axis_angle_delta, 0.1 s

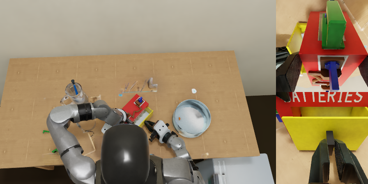R 225 -78 46, 66 67 -32, 71 -70 0, 9. L 239 22 94, 23 -24 -94, 70 71 -1, 72. Camera -42 -15 1046, 39 -3 -92, -4 -100 1

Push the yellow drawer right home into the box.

right position: 0.2 0.8 -0.1; rotation: -0.13 0.16 0.98 0.5; gripper: 0.0
left position: 0.0 0.0 0.0; rotation: 0.59 0.80 0.05 0.1; gripper: 3.1
